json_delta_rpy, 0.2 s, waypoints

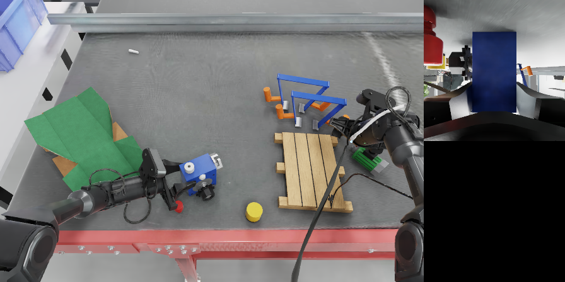R 392 -427 136, 47 -16 -87, 51 85 12, 54. L 357 27 74, 32 -89 -32, 94 34 0, 54. Camera 0 -9 746, 57 -5 -82, -10 -99 -1

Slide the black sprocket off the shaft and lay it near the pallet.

{"right": {"position": {"x": 2.3, "y": 58.8, "z": 15.9}, "rotation": {"roll": 1.0, "pitch": -4.6, "yaw": 8.6}}, "left": {"grip": 0.16}}
